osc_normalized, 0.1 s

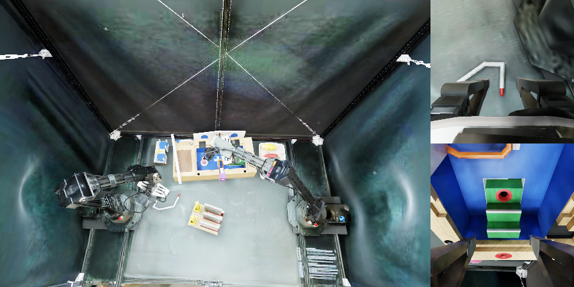R 278 -104 102, 5 -51 -86, 100 9 0, 64. L 52 306 55, -36 14 -92, 37 93 0, 38. Camera -198 29 1249, 43 -2 -90, 2 -100 3

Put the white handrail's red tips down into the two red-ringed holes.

[0.000, 0.000, 0.000, 0.000, 0.000, 0.000, -0.99, -0.006, 0.002, -0.048, 0.000, 0.000, 0.000, -0.17]
